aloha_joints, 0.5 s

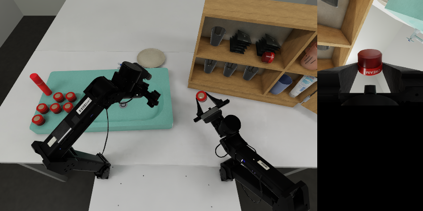R joints 26 44 18 32 0 -28, 279 -161 182, 89 45 13, -35 82 -45, 47. L joints -41 77 97 -62 3 1, 244 59 273, 52 -55 -66, 72 70 -1, 68. Camera -193 29 837, 54 1 -84, 1 -100 0
[-0.719, 1.337, 1.690, -1.086, 0.053, 0.023, 0.77, 0.446, 0.762, 0.321, 0.552, 0.000, -0.488, 0.54]

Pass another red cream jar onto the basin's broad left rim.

[-0.719, 1.337, 1.696, -1.073, 0.059, 0.031, 0.78, 0.813, 1.040, 0.627, 0.482, 0.047, -0.739, 0.40]
